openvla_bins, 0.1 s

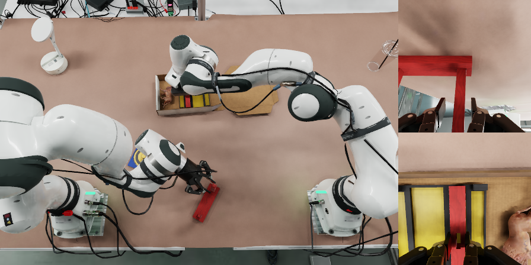R -58 -195 1142, 2 35 94, -100 8 -1, 22. L 44 215 935, 68 57 47, 48 -82 31, 40. Camera 1037, -1 -34 -94

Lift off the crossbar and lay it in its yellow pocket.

128 129 130 128 128 128 0 128 128 128 128 128 128 114
